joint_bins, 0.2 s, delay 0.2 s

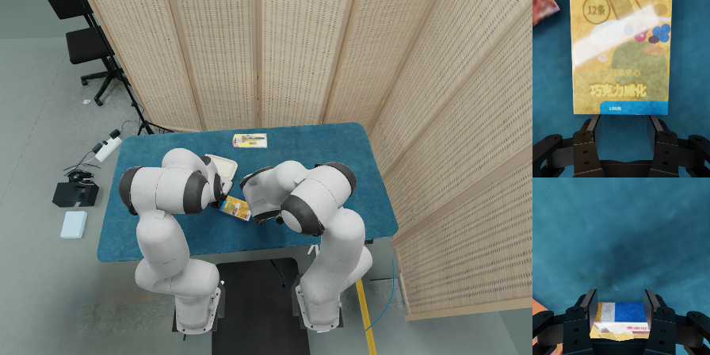R joints 31 14 10 -149 108 172 1, 333 -1 35, 14 36 -92, -93 37 1, 42. L joints -8 12 -1 -151 -18 162 75, 407 180 36, -4 -9 -99, -92 39 0, 42. Camera -187 -4 1255, 51 -3 -86, -3 -100 2

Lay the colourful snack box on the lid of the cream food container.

128 128 128 128 127 128 129 128 132 128 121 128 117 126 135 128
